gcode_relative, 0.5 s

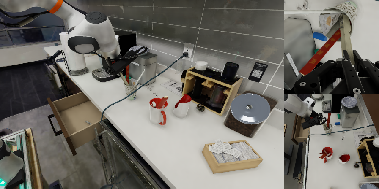R 599 56 391, 41 33 -85, -91 3 -42, 12. Camera 245 -581 722, 52 65 -55, 78 -62 1

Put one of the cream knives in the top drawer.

G91 G1 X-7.5 Y2.7 Z17.6 A0.0 B0.0 C0.0 S0.2
